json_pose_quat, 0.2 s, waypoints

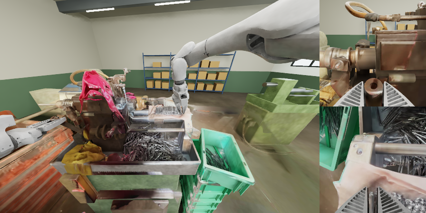R 621 -131 31, 26 -21 -94, -1 98 -22, 14. L 460 577 77, 99 0 -15, 0 -100 -1, 29. Base. Camera 58 24 359, 89 1 -45, 1 -100 0
{"right": {"position": [0.621, -0.131, 0.031], "rotation": [0.130, -0.020, 0.985, -0.109], "gripper": 0.014}, "left": {"position": [0.460, 0.577, 0.077], "rotation": [0.003, -0.758, 0.001, -0.652], "gripper": 0.029}, "base": [0.000, 0.000, 0.000]}

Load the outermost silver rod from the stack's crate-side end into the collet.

{"right": {"position": [0.621, -0.132, 0.031], "rotation": [0.131, -0.019, 0.985, -0.109]}, "left": {"position": [0.459, 0.577, 0.075], "rotation": [0.002, -0.760, 0.000, -0.650], "gripper": 0.000}}
